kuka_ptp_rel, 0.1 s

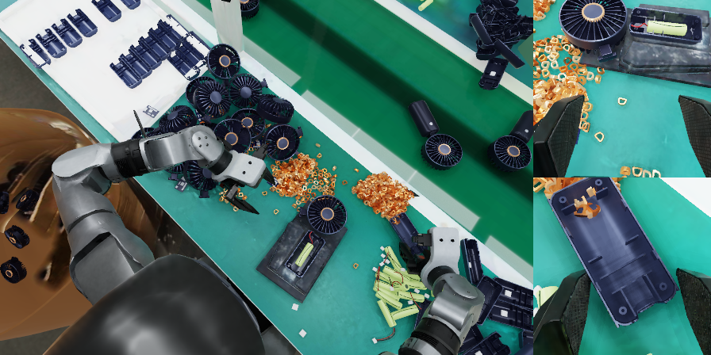R joints -61 -37 42 61 29 20 46, 400 -180 15, 46 42 -78, 67 -75 -1, 55. L joints -17 72 -15 -23 -38 28 -52, 235 112 100, 20 -74 -65, -96 -27 2, 64. Camera 117 -10 708, 23 23 -95, 70 -72 0

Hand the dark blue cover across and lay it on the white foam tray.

R: PTP_REL {A1 0.79, A2 -2.51, A3 -0.45, A4 -6.46, A5 0.94, A6 4.31, A7 -1.24}
R: GRIP(15.3)
L: GRIP(65.6)
